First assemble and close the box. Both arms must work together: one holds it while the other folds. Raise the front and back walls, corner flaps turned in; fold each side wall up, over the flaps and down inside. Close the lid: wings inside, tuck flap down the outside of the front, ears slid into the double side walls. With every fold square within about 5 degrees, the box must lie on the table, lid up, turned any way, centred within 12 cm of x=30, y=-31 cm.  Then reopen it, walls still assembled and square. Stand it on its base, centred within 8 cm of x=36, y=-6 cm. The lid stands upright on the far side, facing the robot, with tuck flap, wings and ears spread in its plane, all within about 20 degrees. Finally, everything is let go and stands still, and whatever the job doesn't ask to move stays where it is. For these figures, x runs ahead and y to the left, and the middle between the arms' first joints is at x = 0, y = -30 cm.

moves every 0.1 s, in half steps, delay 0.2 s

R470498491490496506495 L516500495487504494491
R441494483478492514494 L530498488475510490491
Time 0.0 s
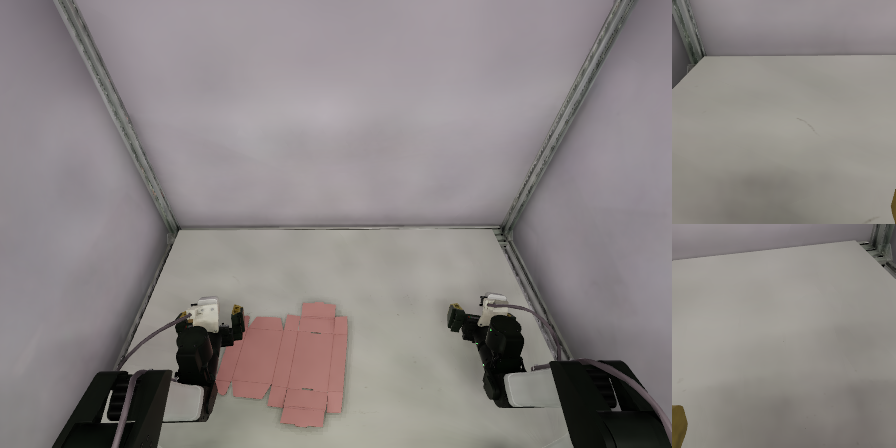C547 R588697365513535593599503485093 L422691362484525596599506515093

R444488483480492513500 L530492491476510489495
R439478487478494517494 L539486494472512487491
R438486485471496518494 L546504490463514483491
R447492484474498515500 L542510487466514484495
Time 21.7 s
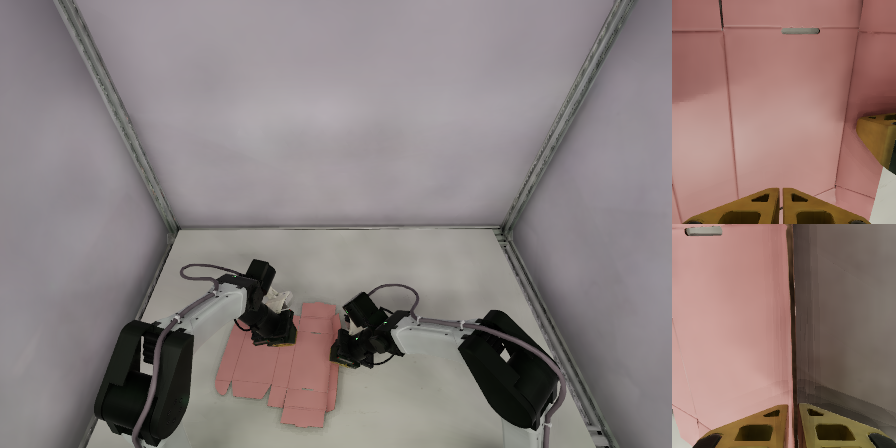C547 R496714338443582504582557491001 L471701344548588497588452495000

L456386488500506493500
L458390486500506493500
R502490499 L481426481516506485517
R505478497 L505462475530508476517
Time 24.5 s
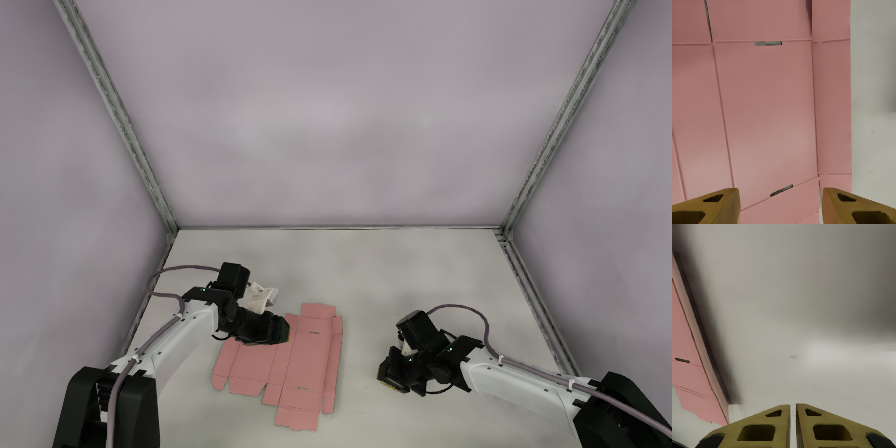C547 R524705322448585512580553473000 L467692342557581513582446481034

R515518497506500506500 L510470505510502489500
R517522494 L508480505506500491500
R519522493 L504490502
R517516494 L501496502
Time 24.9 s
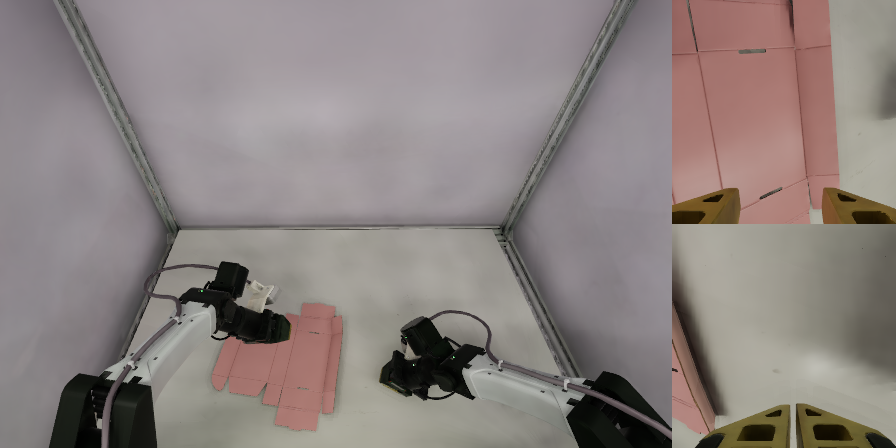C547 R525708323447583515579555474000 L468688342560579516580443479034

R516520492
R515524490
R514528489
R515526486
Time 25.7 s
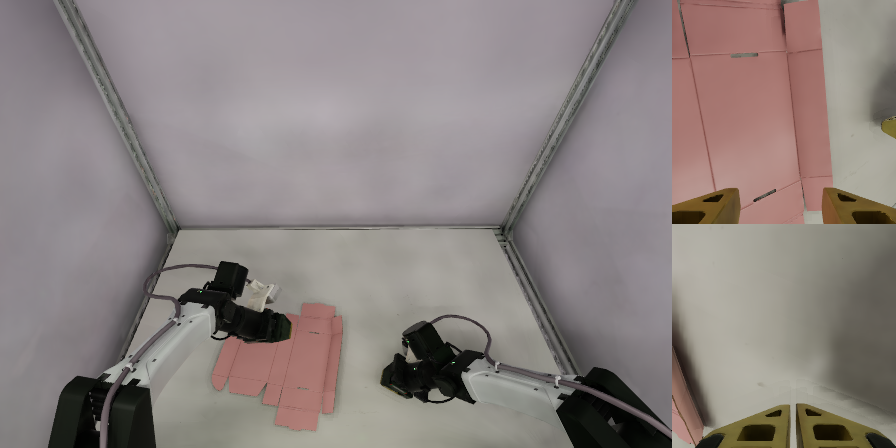C547 R526712323446582517579557475000 L469688342561577516579442478034

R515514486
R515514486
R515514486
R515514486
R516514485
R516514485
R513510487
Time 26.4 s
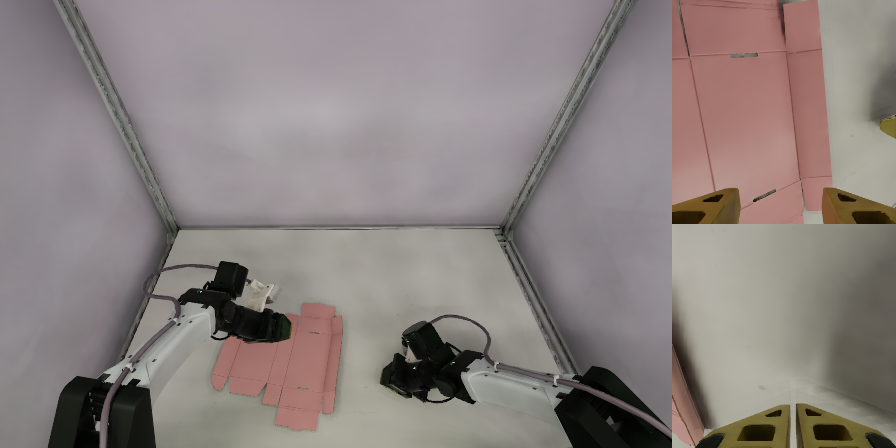C547 R526712323446582517578557475000 L469688342561577516579442478034

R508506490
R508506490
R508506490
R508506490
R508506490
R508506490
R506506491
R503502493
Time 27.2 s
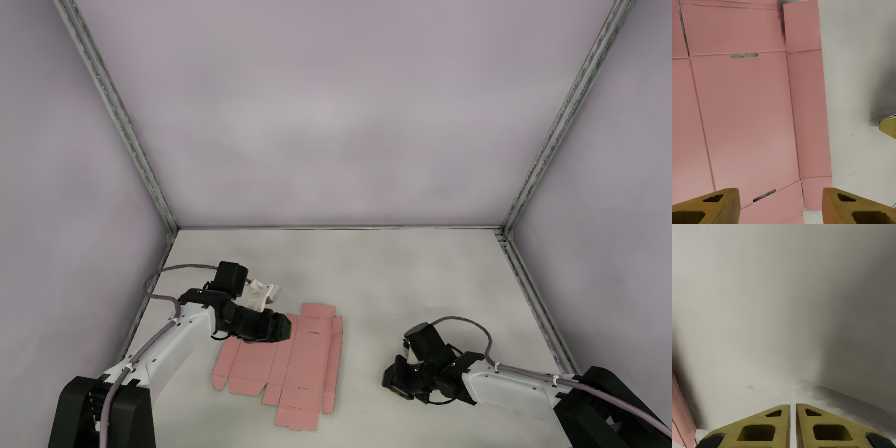C547 R527713323446583517579556475000 L469688342561577516579442478034

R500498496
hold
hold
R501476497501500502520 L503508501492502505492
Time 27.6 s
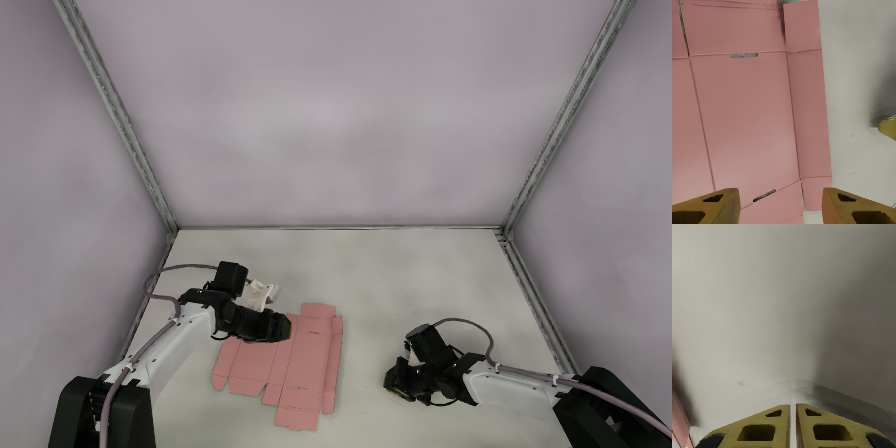C547 R528714322446583515579556474000 L469688342561577516579442478034

R499454498501500502520 L504518500485502510492
R479440511502496503519 L504524500479504511487
R455430529502490506506 L503530501474504515491
R446438535503488508500 L501530497475502516495
R441446533500486507505 L500530493474502519491
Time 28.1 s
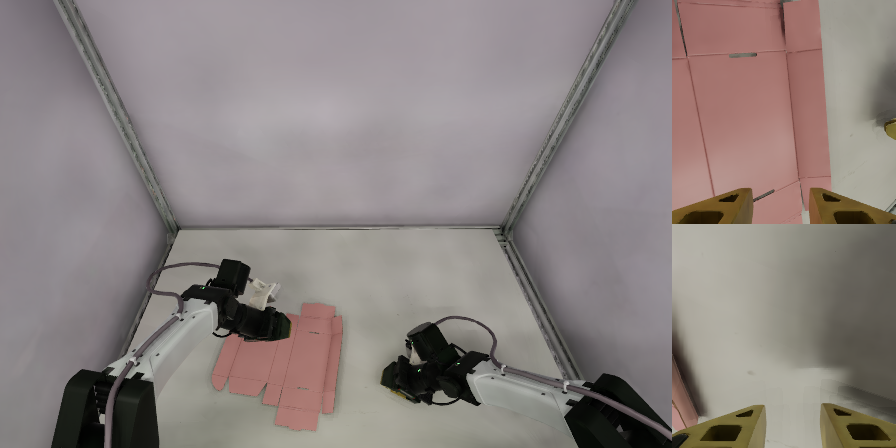C547 R527710323445582516578557475023 L470688343561578513579442479020

R440458522495484503505 L499532491472502520491
R443462515495484503500 L497530492474502519500
R438454518499482506505 L496534491472502520491
R441458516498484504505 L495532489474502519492
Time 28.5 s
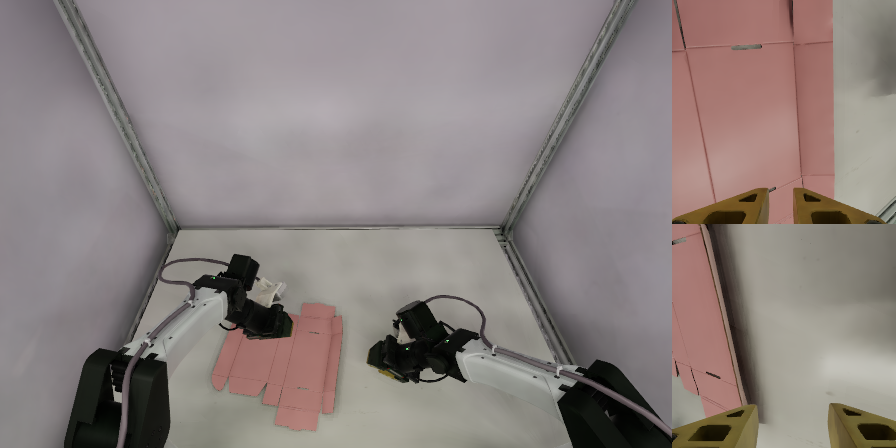C547 R520702330442580515577560479029 L471690343558581507581444482009

R443460518498484504500 L498530489473502517500
R455468508498486504500 L495526489476502515500
R461486499497490502500 L495528489481500515500
R463500490494492499500 L494528487484500512500
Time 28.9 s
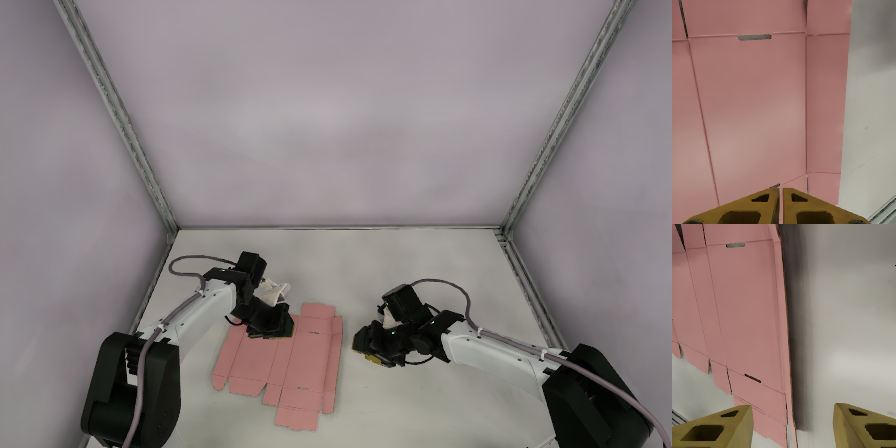C547 R511696336438577512576564485033 L472693344554584499583446486000

R460504493496494498500 L497530488486500511500
R466498496 L495528489488502510500
R469492501 L495530489488502510500
R470490505 L496532491488502510500
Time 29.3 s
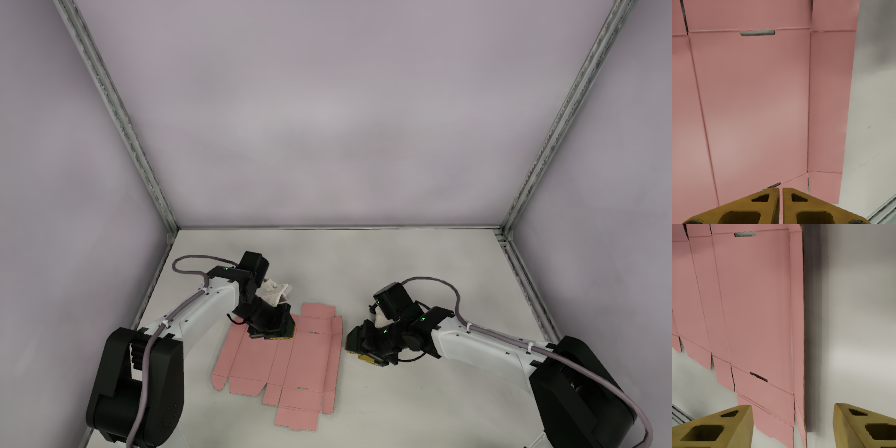C547 R507697335438578509577563487033 L472694344553585497584447487000

R467492507 L496534491488500510500
R470492509 L496534491489500509500
R470490512 L496534491489500509500
R468488513 L496536491489502509500
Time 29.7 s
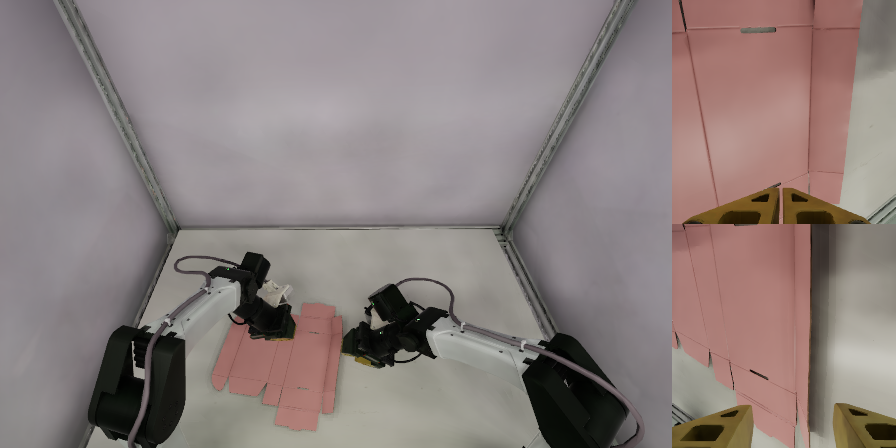C547 R505698334438578507577562488033 L472695343553585496584447488000

R468488513504504502500 L497534492489502509500
R473488513504504502500 L497536492490502511500
R477488512504504502500 L496532491492500510500
R480486513504504502500 L495530492492500510500
